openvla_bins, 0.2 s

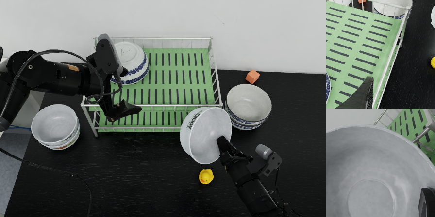R 155 88 694, -33 -70 64, 56 40 73, 7. L -76 -40 601, 68 10 72, 34 83 -44, 100. Camera 859, 1 -52 -85

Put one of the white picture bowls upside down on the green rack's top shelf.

119 121 118 137 118 130 0 134 134 118 116 138 117 255
